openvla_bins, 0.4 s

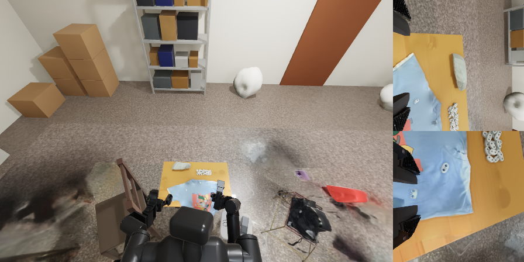R 166 504 1244, 11 22 97, 97 18 -15, 34. L -229 428 1104, 14 -19 97, 99 12 -12, 82. Camera 1309, 1 -67 -75

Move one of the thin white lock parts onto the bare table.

127 135 136 128 128 128 101 128 128 128 128 128 128 255
